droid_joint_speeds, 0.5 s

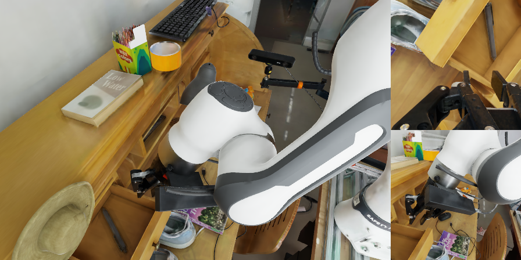R joints 37 6 -11 -138 10 174 63, 557 269 281, 44 24 -87, 62 62 48, 33. Camera 341 440 776, 30 -61 -74, -90 -44 0

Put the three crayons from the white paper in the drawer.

[-0.06, -0.08, -0.09, -0.19, -0.02, -0.02, -0.08, 0.60]
